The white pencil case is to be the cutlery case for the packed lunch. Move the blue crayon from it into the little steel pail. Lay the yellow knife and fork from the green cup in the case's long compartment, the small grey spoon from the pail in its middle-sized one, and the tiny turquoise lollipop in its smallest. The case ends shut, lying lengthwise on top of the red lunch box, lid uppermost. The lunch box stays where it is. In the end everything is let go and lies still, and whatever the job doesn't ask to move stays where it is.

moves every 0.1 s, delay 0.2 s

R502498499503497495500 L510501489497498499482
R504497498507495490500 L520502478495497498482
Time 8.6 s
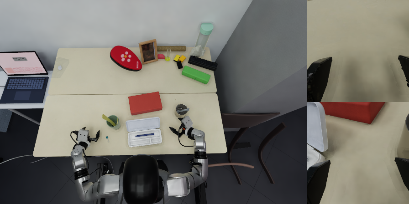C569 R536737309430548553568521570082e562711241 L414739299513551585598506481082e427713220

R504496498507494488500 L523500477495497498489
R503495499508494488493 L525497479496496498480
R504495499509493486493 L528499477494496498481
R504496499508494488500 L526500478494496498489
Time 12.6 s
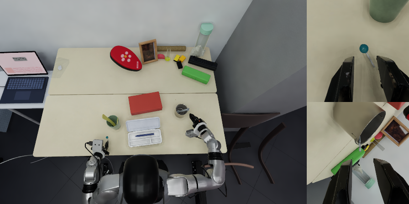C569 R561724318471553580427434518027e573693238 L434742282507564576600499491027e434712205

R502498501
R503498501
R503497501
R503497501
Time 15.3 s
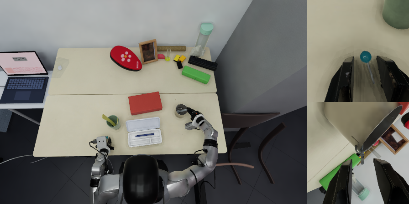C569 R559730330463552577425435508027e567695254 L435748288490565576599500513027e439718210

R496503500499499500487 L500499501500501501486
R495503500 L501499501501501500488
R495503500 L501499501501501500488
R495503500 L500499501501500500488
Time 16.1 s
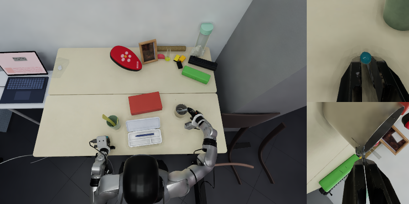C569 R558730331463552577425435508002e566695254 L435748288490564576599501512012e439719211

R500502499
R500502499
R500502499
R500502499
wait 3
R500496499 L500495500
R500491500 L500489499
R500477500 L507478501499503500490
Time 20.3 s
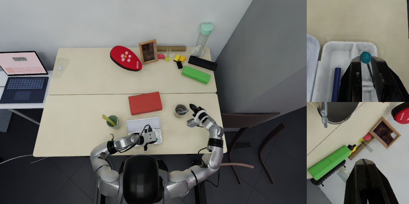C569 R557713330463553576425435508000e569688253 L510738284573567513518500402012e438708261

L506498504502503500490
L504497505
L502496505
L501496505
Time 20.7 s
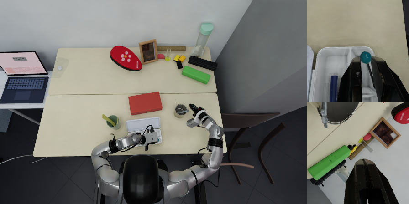C569 R557713330463553576425435508000e569688253 L512739284574567509512500401012e439708263

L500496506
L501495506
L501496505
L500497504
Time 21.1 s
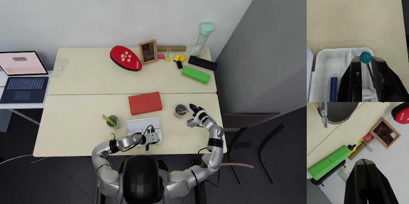C569 R557713330463553576425435508000e569688253 L513739284574567509512501401012e440708263

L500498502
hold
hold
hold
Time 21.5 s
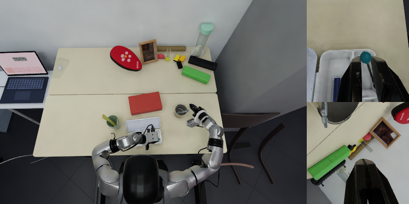C569 R557713330463553576425435508000e569688252 L513738284574567510512501401012e440708263

hold
R503506487499504499514 L500504501500500499490
R507513474498508498512 L500508502
R504508474499508499509 L500509501500499498490
R497504481501509500513 L500509500
R498511482499513499513 L500508500
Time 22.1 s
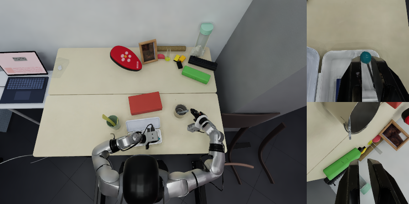C569 R561720323469558575424437517011e572690246 L513739285575566511513502401012e440708263

R498509488499510499507 L500507500
R498497499502505500500 L500506498500500499490
R499494503 L501504497500500499514
R499498501 L501502498500500500509
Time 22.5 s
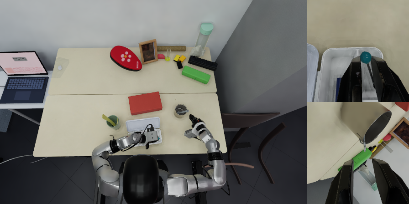C569 R561724317479560577426439527024e574691237 L513741286575565512514502401012e439709262

L500502498500500500506
L500502498
L501501498
hold
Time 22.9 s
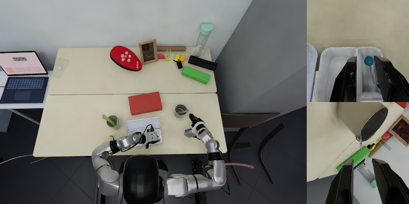C569 R560723317479559578426438527024e574691237 L513741286575565512514502401021e439709262

L497496498
L495490498
L488478499501501500500
L483468500502502500500
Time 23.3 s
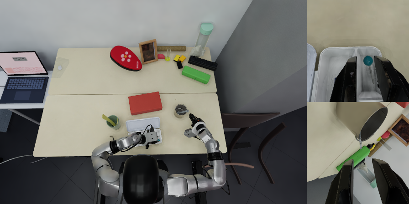C569 R560722317479559578426438527024e574691237 L512741285575565512514502401021e439709261

L486473500
L482478502505505498500
L475480507509508498500
L472480512512508498500
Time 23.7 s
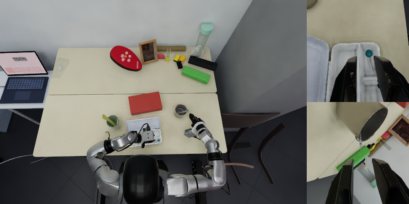C569 R560723317479559578426438527024e574691237 L507734286575565513513505401021e435705262

L474479511515511499500
L471480512517512499500
L477486511513508500500
L478486510514509501500
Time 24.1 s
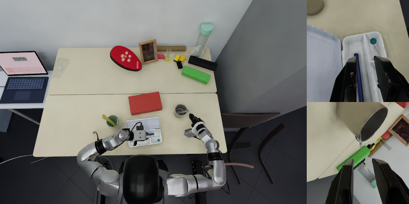C569 R560723317479559578426438527024e574691237 L498728288576563512503515401021e426698258

L475484511516511502500
L467483514519512505500
L468481512520512505500
L469481511520511507504
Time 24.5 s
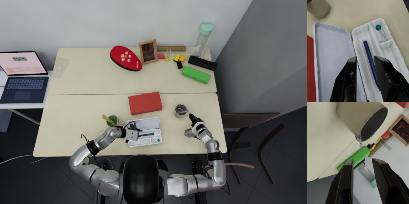C569 R560723317479559578426438527024e574691237 L488723291576563514489534407021e421692252

L469481510520511508500
L470481510520511509500
L470481510520510509500
L471482510520509510500
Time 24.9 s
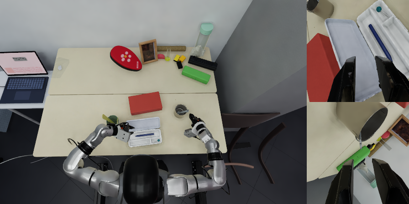C569 R560723317479559578426438527024e574691237 L479718293573566517474550417024e418687249

L472483510520508511500
L473484510519507511500
L473485510519507512500
L475486511519507512500
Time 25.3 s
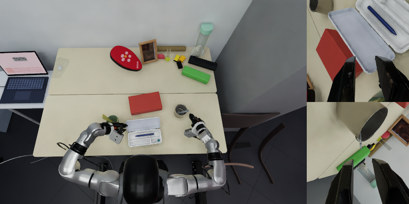C569 R560723317479559578426438527024e574691237 L469712296566571524455564437024e417682245

L476486512519506513500
L479485514519506513505
L480485515520505513505
L482487515520505513500
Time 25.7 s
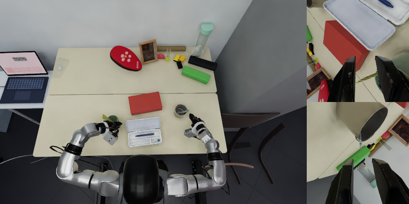C569 R560723317479559578426438527024e574691237 L461709298558575533439566457025e416679244

L482489515519504514500e499501498
L484491515519503514500e499502498
L485492516520502514500
L486493513520501515500
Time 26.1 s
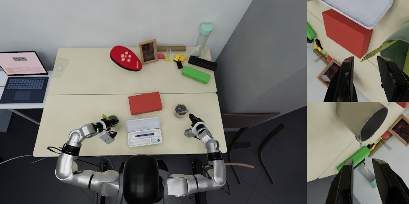C569 R560723317479559578426438527024e574691237 L457706302550575543427563475028e416678243

L488494510520501515500
L488495505520499515500
L488494501520499516500
L485492498521499517500
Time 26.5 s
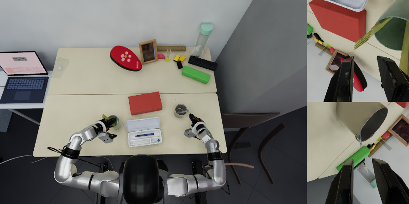C569 R560723317479559578426438527024e574691237 L452707305537573558414551491028e415678240

L486486500521500516500
L488479504519499511500
L485483507514498511505
L484494506508498509505
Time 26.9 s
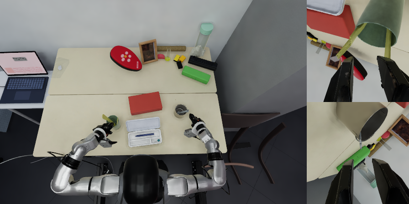C569 R560723317479559578426438527024e574691237 L448709302524567570407536497028e414678232

L483499506506497507500
L486500506505497506500
L487499505504497505500
L488500505504498504500
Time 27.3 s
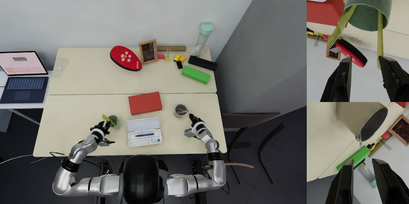C569 R560723317479559578426438527024e574691237 L444707303517562577404527500033e414682230

L488501504504498504500
L488500504503498504500
L491499503502498503500
L494499502
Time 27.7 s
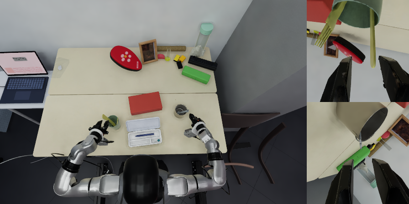C569 R560723317479559578426438527024e574691237 L441707304513559580402522500033e414684229

L495499502
L495499501
L496499501
L496499501
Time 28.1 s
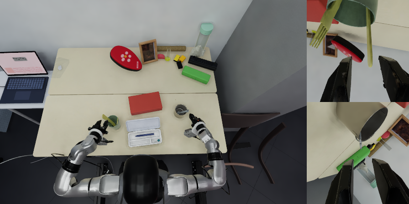C569 R560723317479559578426438527024e574691237 L440708304512559580402520500033e414685229

L497499501
L497499501
L498499501
hold
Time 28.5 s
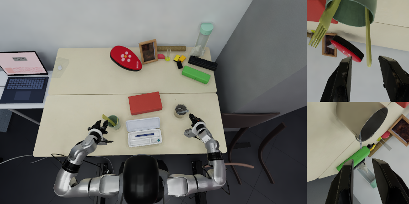C569 R560723317479559578426438527024e574691237 L440707304512558580402520500033e414685229

hold
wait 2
R498506509502500499500
R496511516503501497500
R496515518502502496500
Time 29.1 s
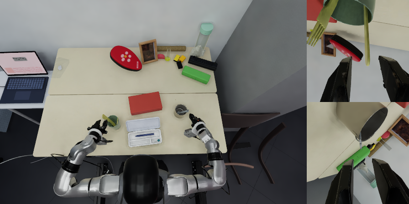C569 R560723317479559578426438527024e573692238 L439707304511558581402520499033e414685229

R499515514500501497500
R500513511
R500511509
R498509506
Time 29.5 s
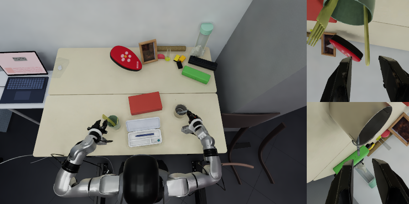C569 R558726323481556580425439525024e571696242 L439707304511558581402520499033e414684229

R498507506
R498506506
R497506506
R498506505
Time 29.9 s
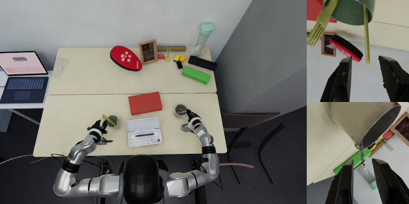C569 R558728326482557580425439526024e570697245 L439707305511558581402520499033e414684229

R497505505
R498503503499499499477
R498501501500499499477
R498501500500499500489
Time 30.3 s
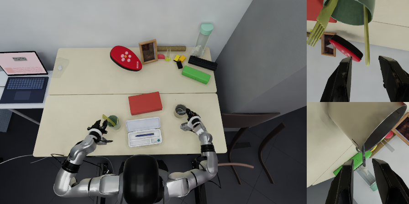C569 R558730328482557580425439526018e569698247 L439707305511558581402520499033e414684229

R498500501
R498500500
hold
hold
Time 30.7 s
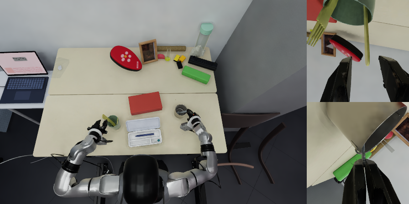C569 R558730328482557580425439526002e569698247 L439707304511558580402520499033e414684229

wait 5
R500495500
R500491500
R500481500
R500473501
R500463502
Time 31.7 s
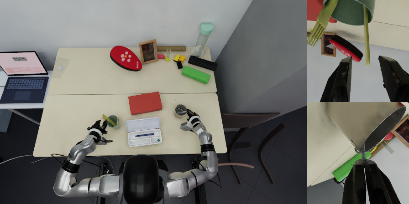C569 R557730328482558579424441526002e569698247 L439707305511558580402520499033e414684229

R498460501
R488458494498501505499
R479458487496501509498
R467468484493501513498
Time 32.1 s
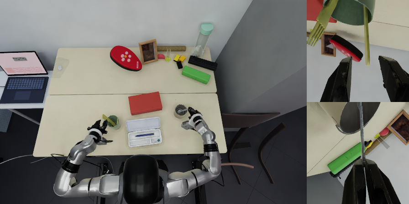C569 R557719327482559579424441526003e571693247 L439707305511558580402520499033e414684229

R463480484492502514498
R462488485491503514498
R461491486491505513498
R461493487491506512498
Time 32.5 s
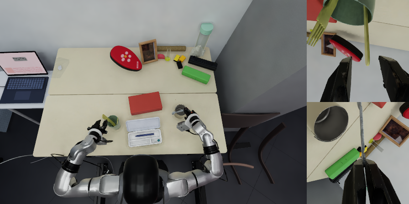C569 R547710322476563574431436533003e571690247 L439707305511558580402520499033e414684229

R459495487490506511498
R473499490492505507498
R474503489492505507498
R472507487492506507498
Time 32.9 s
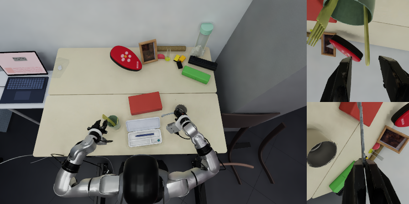C569 R533707317472568568441432543003e569694250 L439707305511558580402520499033e414684229

R463506485492506509498
R476504490494506506498
R478509488494505506498
R475514486494506506498e491505510
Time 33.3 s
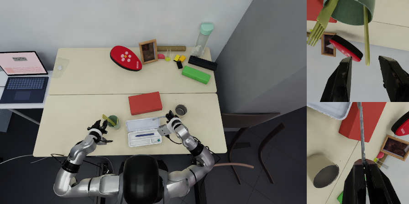C569 R522708312469572563449432552003e565697254 L439707305511558580402520499033e414684229

R467516482494505508498e487507513
R478512487495505506498
R480516486495504507498
R479519484495504507498
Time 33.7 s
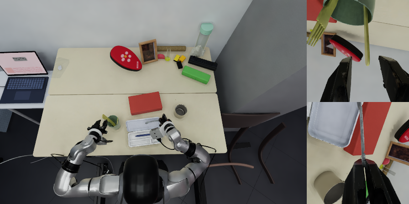C569 R514711308467573560455432558003e562699258 L439707305511558580402520499033e414684229

R474523479494503508498e486514504
R482517485496503506498e492506504
R484518482495503506498
R481520478493502507498
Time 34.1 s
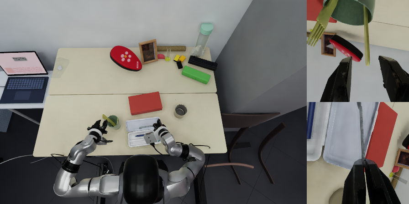C569 R506718301463575555463434565003e557704259 L439707305511558580402520499033e414684229

R479521474492502508498
R485516480494501506498
R490514482495501505498
R492513484495501504498
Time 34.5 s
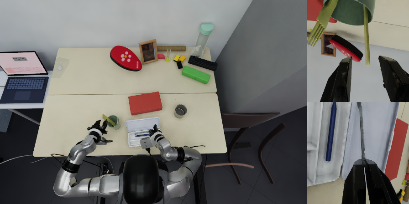C569 R500725293459577549470438572003e554708259 L439707305511558580402520499033e414684229

R491512484496500504498e497506496
R492509487497500504498e498504497
R494509488497500503498
R494507489497500503498
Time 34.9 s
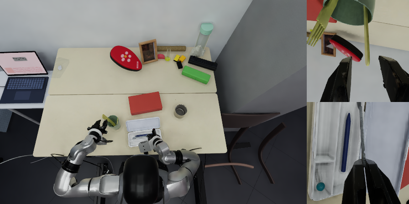C569 R498729289456578545472440575003e552711257 L439707305511558580402520499033e414684229

R494506490497500503498
R495504492498500503498
R495504492498500503498
R495505492498500503498
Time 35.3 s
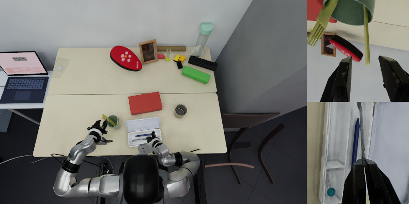C569 R496732285455578542474443578003e552712255 L439707305511558580402520499033e414684229

R495503494
R496501496
R497500498
R497499498
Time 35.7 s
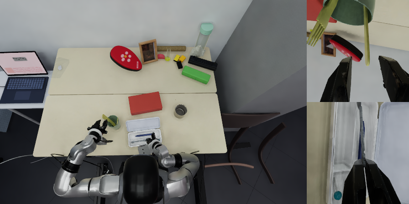C569 R496734283454579541475444579003e552713254 L439707305511558580402520499033e414684229

R497499498
R497500498
R498500498
hold
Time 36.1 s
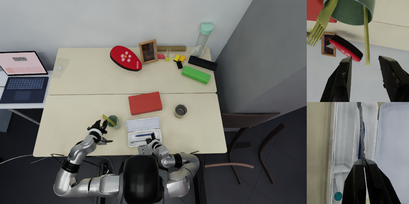C569 R496734283453578541476444579003e552713254 L439707305511558580402520499033e414684229

hold
hold
hold
R501509501
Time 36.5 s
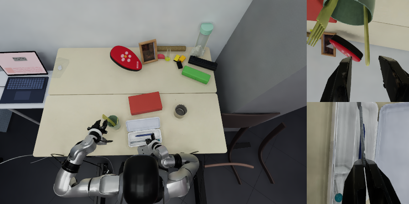C569 R495734283453578541476444579003e552714253 L439707305511558580402520499033e414684229

R501517501
R501522501499499500498
R501519502
R501514502
R501511502
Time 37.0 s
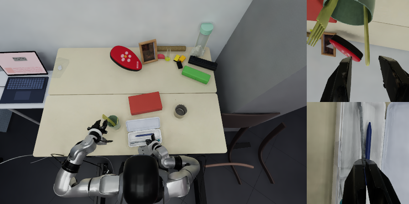C569 R495739282452578541477444580003e553715249 L439707305511558580402520499033e414684229

R501506501500500500514
R501504501500500500514e501502494
R501502500500500500510
hold
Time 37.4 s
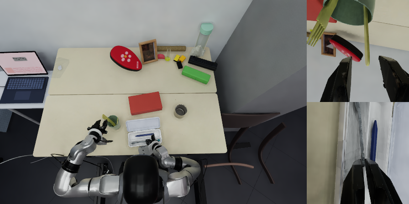C569 R495742283452577541477444579009e554716247 L439707305511558580402520499033e414684229

hold
hold
hold
R504495498
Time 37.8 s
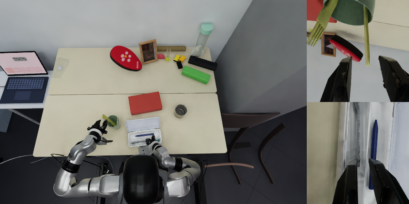C569 R495742283452577541477444579015e554716246 L439707305511558580402520499033e414684229

R506490495
R509480494499500501500
R511474495
R516481511494498501500
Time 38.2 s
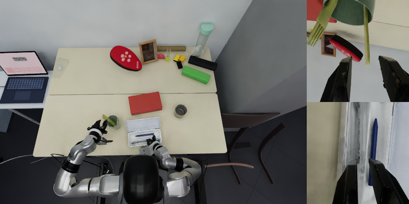C569 R496741282452578540476444579015e554716246 L439707305511558580402520499033e414684229

R517492522490497502500
R516501525487497502500e508490505
R510500519491498503500e502496503
R508499517490501500500
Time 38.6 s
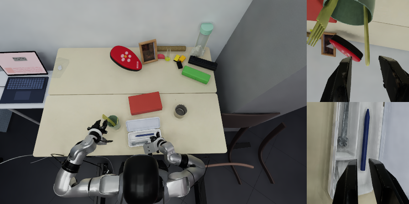C569 R502736286451581533474450583015e558711249 L439707305511558580402520499033e414684229

R507499516489502498500
R506500515488504497500
R506502508491503498500
R503502506489506495500
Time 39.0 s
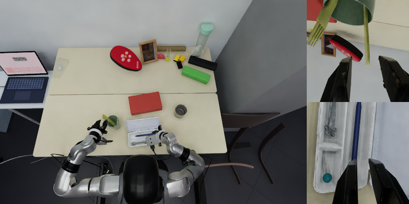C569 R505736292452584524474460588015e558709253 L439707305511558580402520499033e414684229

R502501506487508492500
R501502503486510488500e487478534
R503505498486512485500e486474532
R502508492487511485505
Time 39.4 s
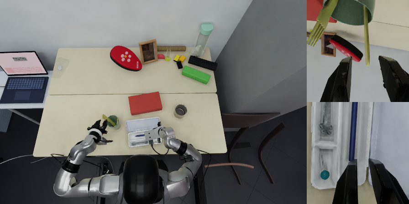C569 R504735295459590516477473593015e554706260 L439707305511558580402520499033e414684229

R501511490490510486505
R502510491492508487500
R503505497496506491500
R503502500498504495500e496489508
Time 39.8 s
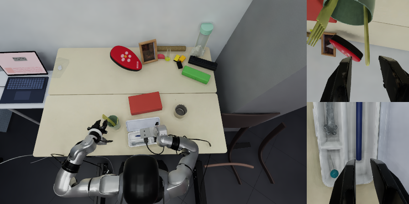C569 R504737292476597507482488598019e549700269 L439707305511558580402520499033e414684229

R502500502500503498500e500491504
hold
hold
R500497503
